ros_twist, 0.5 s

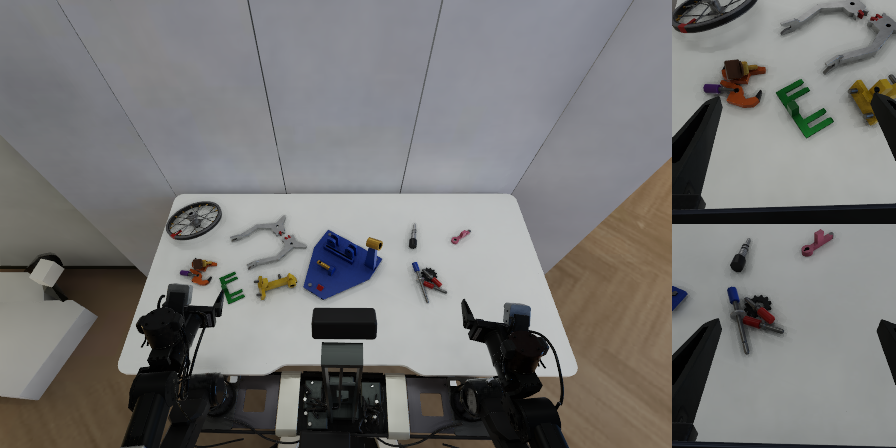R 167 -329 181, 94 -2 -34, -7 -99 -12, 97. L 188 340 179, 91 3 -41, 0 -100 -8, 97. Camera -139 4 951, 57 2 -82, 2 -100 -1

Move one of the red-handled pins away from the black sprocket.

right_twist: {linear: {x: 0.102, y: 0.060, z: 0.013}, angular: {x: -0.02, y: 0.40, z: 0.11}}
right_gripper: {position: 0.097}
left_twist: {linear: {x: 0.127, y: 0.046, z: 0.001}, angular: {x: -0.07, y: 0.40, z: 0.04}}
left_gripper: {position: 0.097}
